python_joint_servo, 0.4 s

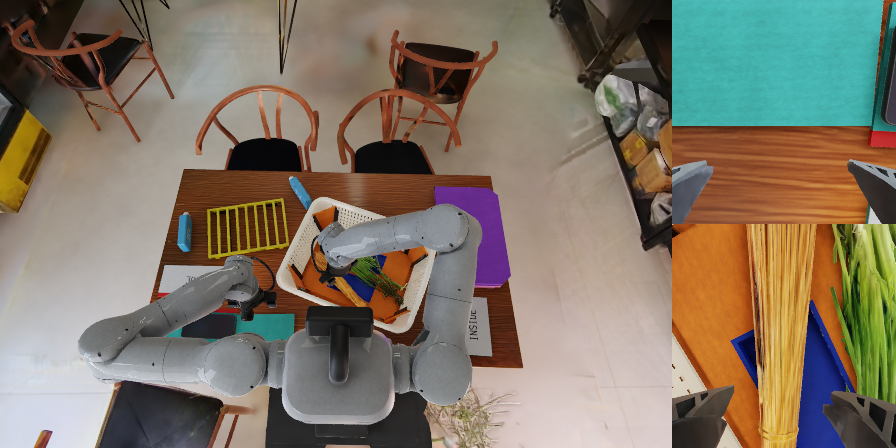R joints -159 79 141 -105 158 37 -39, 321 9 81, 1 1 -100, 67 -74 0, 57. L joints 162 0 -137 -136 32 -36 -69, 224 267 72, 0 0 -100, -5 100 0, 79. Camera -129 -13 1305, 46 3 -89, 4 -100 -2
right.servo_j([-2.782, 1.386, 2.466, -1.833, 2.752, 0.639, -0.688])
right.gripper.move(0.057)
left.servo_j([2.821, 0.006, -2.390, -2.381, 0.560, -0.628, -1.205])
left.gripper.move(0.079)

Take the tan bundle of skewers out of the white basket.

right.servo_j([-2.859, 1.454, 2.376, -1.775, 2.685, 0.568, -0.606])
right.gripper.move(0.052)
